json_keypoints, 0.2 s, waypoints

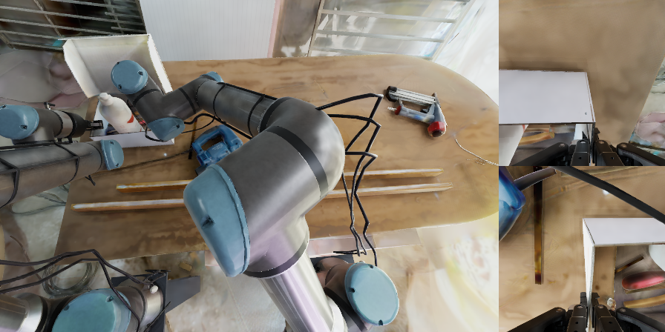R 612 217 86, 38 1 -93, -1 100 0, 7. L 573 467 77, 53 2 -85, -3 100 0, 5. Camera 78 -9 766, 40 -7 -91, -9 -100 4
{"right": {"points": [566.2, 216.1, 197.0, 611.6, 203.5, 85.8, 611.4, 230.4, 86.0]}, "left": {"points": [509.4, 465.2, 178.8, 572.8, 479.5, 77.1, 573.6, 454.9, 77.2]}}

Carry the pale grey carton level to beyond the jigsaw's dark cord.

{"right": {"points": [566.4, 215.8, 190.5, 611.4, 206.2, 79.2, 611.3, 226.2, 79.2]}, "left": {"points": [509.2, 465.3, 173.2, 572.2, 477.4, 71.3, 572.9, 457.1, 71.4]}}
